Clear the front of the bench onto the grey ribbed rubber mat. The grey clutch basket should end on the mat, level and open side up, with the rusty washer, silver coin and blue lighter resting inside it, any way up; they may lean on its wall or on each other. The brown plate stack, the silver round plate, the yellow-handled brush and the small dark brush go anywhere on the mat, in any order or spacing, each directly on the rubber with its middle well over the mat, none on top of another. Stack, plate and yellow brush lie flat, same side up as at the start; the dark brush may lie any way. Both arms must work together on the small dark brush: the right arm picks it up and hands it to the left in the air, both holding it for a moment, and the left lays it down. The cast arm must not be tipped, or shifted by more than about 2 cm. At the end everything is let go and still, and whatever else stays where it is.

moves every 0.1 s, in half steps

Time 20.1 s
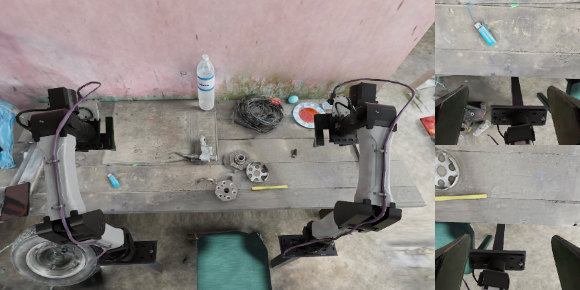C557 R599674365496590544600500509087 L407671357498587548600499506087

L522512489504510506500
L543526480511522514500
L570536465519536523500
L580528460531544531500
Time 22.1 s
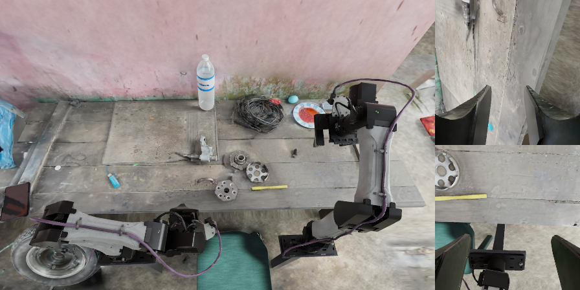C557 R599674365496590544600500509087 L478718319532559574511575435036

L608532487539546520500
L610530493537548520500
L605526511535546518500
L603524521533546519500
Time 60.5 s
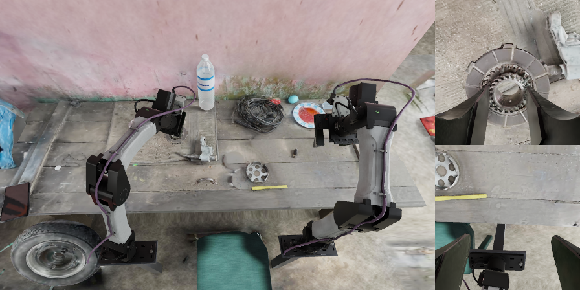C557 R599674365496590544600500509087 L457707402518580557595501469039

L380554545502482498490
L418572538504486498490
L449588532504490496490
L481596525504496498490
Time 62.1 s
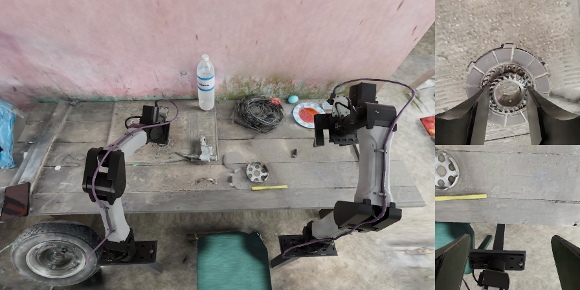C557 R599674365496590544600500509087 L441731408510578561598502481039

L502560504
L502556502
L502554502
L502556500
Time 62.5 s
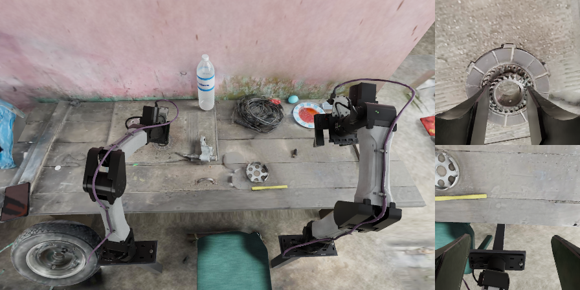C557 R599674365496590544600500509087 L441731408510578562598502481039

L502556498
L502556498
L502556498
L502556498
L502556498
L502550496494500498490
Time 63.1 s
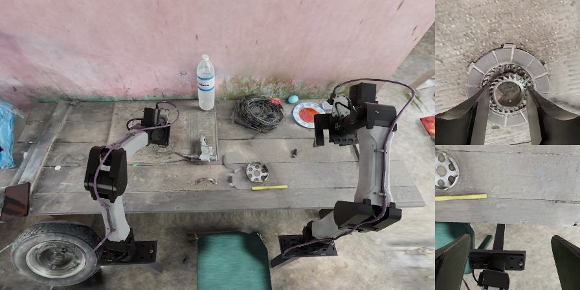C557 R599674365496590544600500509087 L441736408510579561598502481039

L502530498
L502506504
L504492508
L504492508
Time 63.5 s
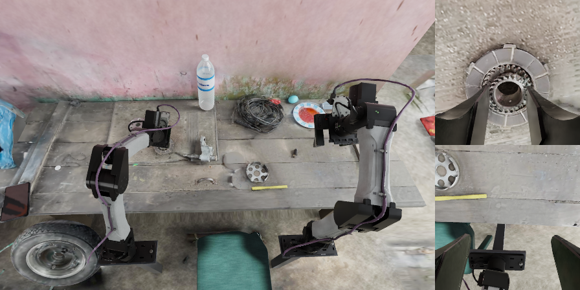C557 R599674365496590544600500509087 L441739408510580560598501482039

L504494504
L502494504
L502494504
L502494504
L504494504
L504494504
L504494504
L502494504
L502494504
L502494504
L504494502502500498519
L504494502502500498519
L504494502502500498517
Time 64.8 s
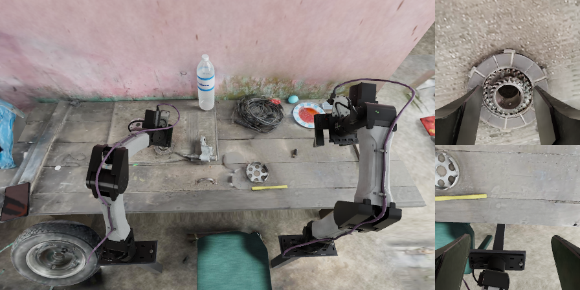C557 R599674365496590544600500509087 L441737409511578562598501482056

L502500492
L499506486492502500500
L499506484492502500500
L499506486492502500500
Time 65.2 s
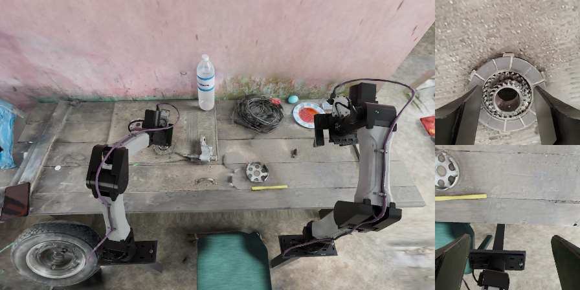C557 R599674365496590544600500509087 L441737410511577563598501482057

L499478486492502502500
L497448486492500502500
L511410481494506502500
L521382473494510502500
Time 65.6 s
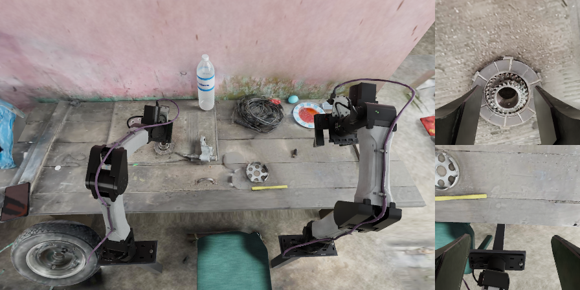C557 R599674365496590544600500509087 L442730412512576564598500481057

L570394453492516502500
L615422437490522502500
L647468419486526505494
L650498415484522507494
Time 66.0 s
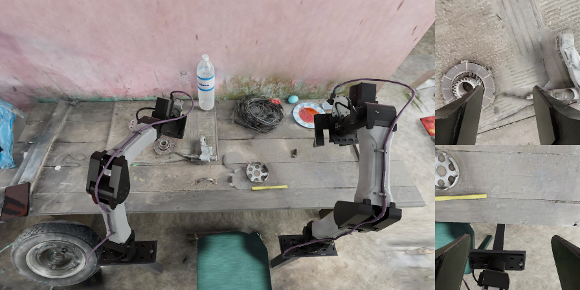C557 R599674365496590544600500509087 L463716406523574563594499467053

L639504424486518507493
L629500436492512508500
L628502444494510508494
L628518446492510510500
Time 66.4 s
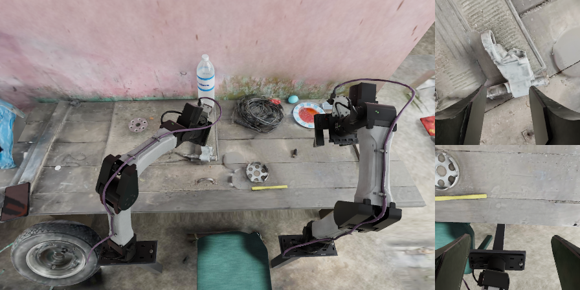C557 R599674365496590544600500509087 L491711396534572560588497453046

L626536448489510515494
L624546446489510517500
L622546446489510519500
L622542446491510518500
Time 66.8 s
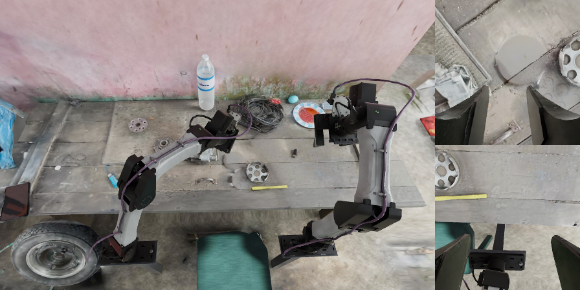C557 R599674365496590544600500509087 L518711388542572555582496443042

L616544451493510518500
L608550453493510518500
L576572463493508520500
L551588472493506522500
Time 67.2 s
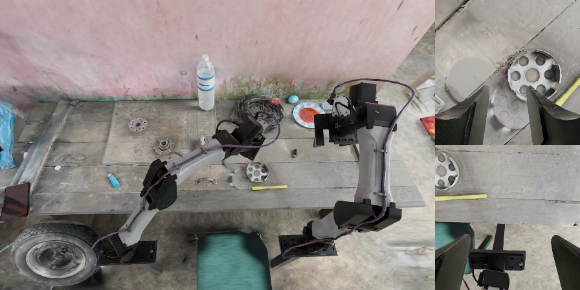C557 R599674365496590544600500509087 L541712381549571551575495435042

L511604485491502524500
L492606496493498522500
L478584505495496520500
L476564505499496516500
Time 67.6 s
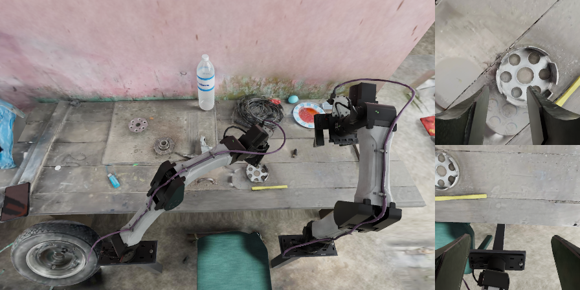C557 R599674365496590544600500509087 L544720379547574548574496433042

L478554507499496516500
L476554505499496516500
L476546505499494516500
L476546505499494516500
L476548505499496516500
L476548505499496516500
L476548505499496516500
L476548505499496516500
L476548505499496516500
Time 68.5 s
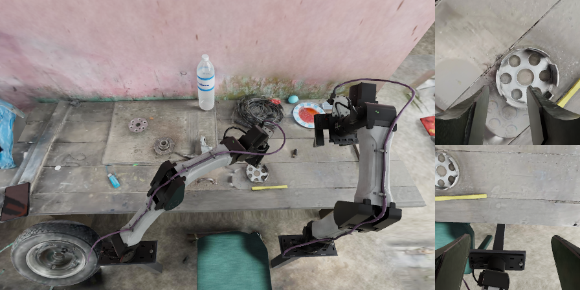C557 R599674365496590544600500509087 L544721379548573549574496433042

L476548503497494516500
L478546503497496514500
L480540501497496512500
L482530501498498510500
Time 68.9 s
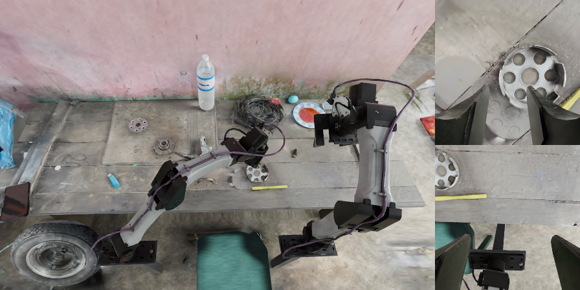C557 R599674365496590544600500509087 L543724379545575549575498434042

L484524501498498510500
L486520503498498508500
L488516503498498508500
L488516503498498508500
L488516503498498508500
L488516503498498508500
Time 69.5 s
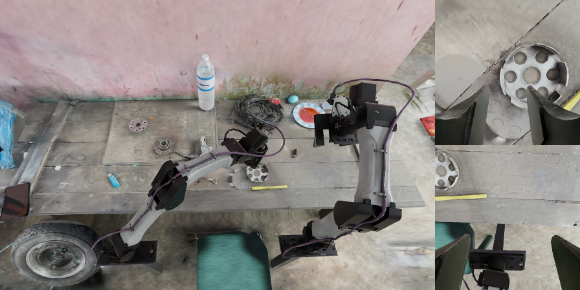C557 R599674365496590544600500509087 L543725379544575549575499434042

L488516503498498506500
L490512502500498506500
L492506500
L492504500
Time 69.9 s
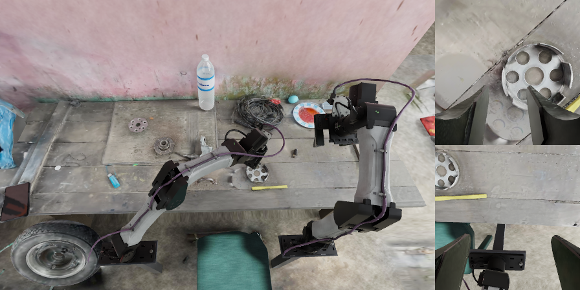C557 R599674365496590544600500509087 L542726380543576549576500435042

L492504500
L494504498
L494504498
L490524504498498504494
L488544509498496502494
